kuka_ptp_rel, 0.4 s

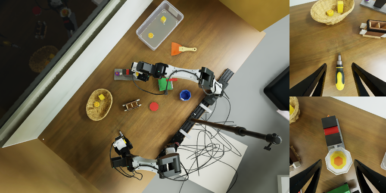R joints 26 125 108 -42 1 2, 490 -4 137, 46 21 -86, 41 -91 0, 69. L joints 46 93 52 -28 39 59, 305 415 104, 65 -24 -72, -35 -94 0, 54. Camera 314 157 1424, 4 -5 -100, -77 -64 0

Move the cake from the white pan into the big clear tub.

R: PTP_REL {A1 0.56, A2 2.02, A3 0.68, A4 -0.56, A5 0.31, A6 -0.19}
R: GRIP(70.4)
L: GRIP(54.7)
